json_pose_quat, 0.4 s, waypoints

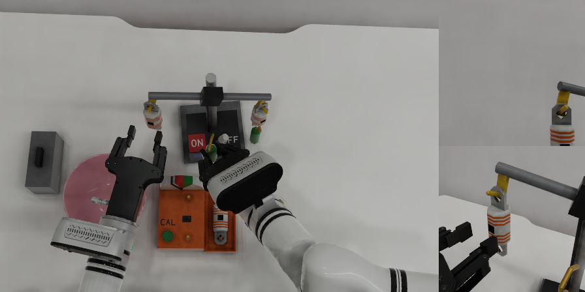R 378 11 167, 68 45 -58, 55 -83 0, 17. L 387 118 207, 98 -19 -4, -19 -98 1, 37. Camera 103 -10 1057, 31 1 -95, 3 -100 0
{"right": {"position": [0.378, 0.011, 0.167], "rotation": [0.132, -0.852, -0.258, -0.437], "gripper": 0.017}, "left": {"position": [0.387, 0.118, 0.207], "rotation": [0.071, 0.717, -0.067, 0.690], "gripper": 0.037}}

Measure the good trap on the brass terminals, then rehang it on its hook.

{"right": {"position": [0.382, 0.101, 0.145], "rotation": [0.127, -0.856, -0.249, -0.436], "gripper": 0.000}, "left": {"position": [0.364, 0.176, 0.181], "rotation": [0.122, 0.748, -0.146, 0.636], "gripper": 0.036}}
